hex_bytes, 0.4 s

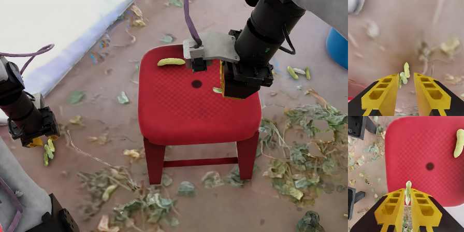R 68 413 321, -32 95 -2, -3 1 100, 10. L -369 655 368, 0 100 0, 92 1 38, 29. Camera 687, -5 84 54, 100 6 0

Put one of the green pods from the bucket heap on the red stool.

7F87F886185F8137BDECE81980186D7F481D7FFB2D
